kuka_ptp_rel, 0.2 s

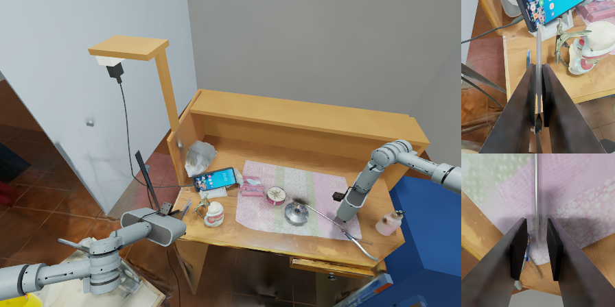R joints 12 58 7 -59 77 75 -22, 708 -397 46, 0 0 -100, 75 -66 0, 22. L joints 6 59 -2 -102 -11 57 -69, 690 175 93, 65 -26 -72, -37 -93 1, 5. Base. Camera 301 1 757, 72 0 -69, 0 -100 0

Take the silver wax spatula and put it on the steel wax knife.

R: PTP_REL {A1 -0.39, A2 0.39, A3 0.00, A4 0.51, A5 -0.18, A6 -0.43, A7 0.00}
R: GRIP(21.2)
L: PTP_REL {A1 0.00, A2 0.76, A3 0.50, A4 1.96, A5 0.06, A6 -0.92, A7 0.00}
L: GRIP(0.0)
